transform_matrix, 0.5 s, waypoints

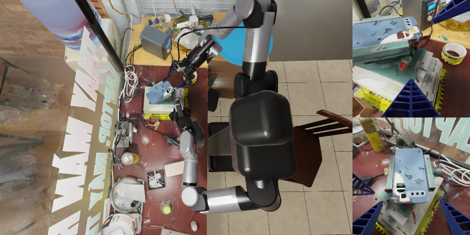R 333 -349 264, 69 43 -58, 53 -85 0, 96. L 322 -234 191, 30 -83 -47, -94 -34 0, 0. Camera 322 78 1220, 0 -22 -98, -100 2 0
right matrix: 0.489 0.532 0.692 0.333 0.310 -0.847 0.432 -0.349 0.815 0.004 -0.579 0.264; gripper: 0.096
left matrix: 0.157 -0.942 0.298 0.322 -0.442 -0.336 -0.832 -0.234 0.883 -0.001 -0.469 0.191; gripper: 0.000

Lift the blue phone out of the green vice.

right matrix: 0.481 0.542 0.689 0.340 0.310 -0.841 0.444 -0.343 0.820 0.000 -0.572 0.258
left matrix: 0.157 -0.942 0.298 0.324 -0.441 -0.336 -0.832 -0.240 0.884 -0.001 -0.468 0.187
